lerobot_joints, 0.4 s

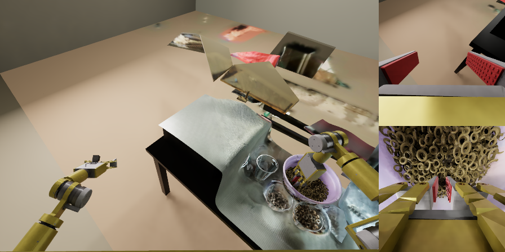R joints -72 71 -109 74 23 -86 -80, 469 -538 71, 1 0 -100, -100 -4 -1, 15. L joints -79 -90 106 -100 20 45 -23, 564 422 127, 73 1 -68, 0 -100 -2, 83. Torso joints 322. Base. Camera 60 0 927, 68 0 -73, 0 -100 0
{"right_j1.pos": -71.9, "right_j2.pos": 71.1, "right_j3.pos": -109.4, "right_j4.pos": 73.8, "right_j5.pos": 23.2, "right_j6.pos": -85.6, "right_j7.pos": -80.2, "right_grip.pos": 18, "left_j1.pos": -79.4, "left_j2.pos": -89.6, "left_j3.pos": 105.9, "left_j4.pos": -99.7, "left_j5.pos": 19.6, "left_j6.pos": 45.0, "left_j7.pos": -22.5, "left_grip.pos": 100, "t1.pos": 322.0, "forward.pos": 0.0, "left.pos": 0.0, "turn_left.pos": 0.0}

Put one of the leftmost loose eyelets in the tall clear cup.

{"right_j1.pos": -64.7, "right_j2.pos": 74.5, "right_j3.pos": -109.5, "right_j4.pos": 74.8, "right_j5.pos": 22.2, "right_j6.pos": -95.4, "right_j7.pos": -71.0, "right_grip.pos": 10, "left_j1.pos": -79.4, "left_j2.pos": -89.6, "left_j3.pos": 105.9, "left_j4.pos": -99.7, "left_j5.pos": 19.6, "left_j6.pos": 45.0, "left_j7.pos": -22.5, "left_grip.pos": 100, "t1.pos": 322.0, "forward.pos": 0.0, "left.pos": 0.0, "turn_left.pos": -0.1}
